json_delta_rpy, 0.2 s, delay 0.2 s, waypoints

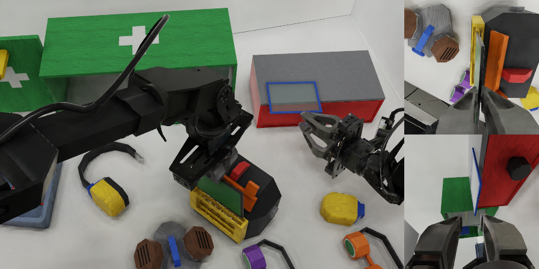R 387 -184 108, 80 58 -12, -12 -3 -99, 26. L 230 10 194, -8 -7 -99, 72 -70 -1, 2. Camera -104 59 826, 55 -4 -83, -7 -100 0

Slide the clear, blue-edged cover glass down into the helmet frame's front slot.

{"right": {"position": {"x": 10.4, "y": -11.8, "z": -10.4}, "rotation": {"roll": 2.1, "pitch": 2.1, "yaw": -3.7}, "grip": 0.38}, "left": {"position": {"x": 3.2, "y": -4.3, "z": -1.8}, "rotation": {"roll": -0.3, "pitch": -0.5, "yaw": -0.6}, "grip": 0.00}}
